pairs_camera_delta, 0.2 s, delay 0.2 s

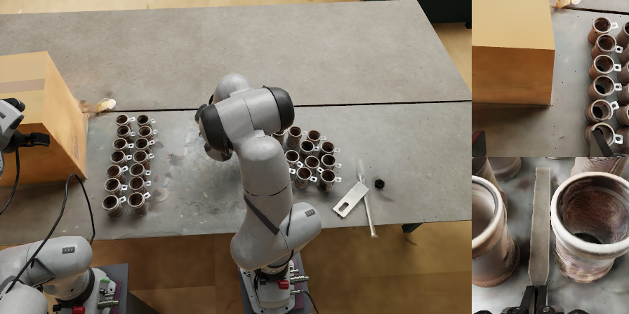R 79 -15 1404, 58 41 71, 5 84 -53, 7. L -604 -35 984, -6 9 99, 99 -13 7, 88. Camera 1193, 0 -54 -84

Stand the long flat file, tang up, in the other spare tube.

R: position x=-12 y=-6 z=-11 grip=-7 | L: grip=+1
